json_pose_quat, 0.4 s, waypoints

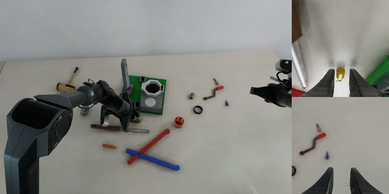R 332 -378 223, 66 -14 -74, -22 -97 -1, 23. L 370 47 18, 0 -50 -86, 100 -1 0, 21. Camera -2 27 714, 56 -3 -83, -5 -100 0
{"right": {"position": [0.332, -0.378, 0.223], "rotation": [0.034, 0.926, -0.107, 0.359], "gripper": 0.023}, "left": {"position": [0.370, 0.047, 0.018], "rotation": [0.185, 0.685, 0.680, -0.184], "gripper": 0.021}}

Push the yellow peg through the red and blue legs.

{"right": {"position": [0.332, -0.378, 0.222], "rotation": [0.033, 0.927, -0.106, 0.358], "gripper": 0.025}, "left": {"position": [0.369, 0.043, 0.018], "rotation": [0.185, 0.690, 0.675, -0.183], "gripper": 0.020}}
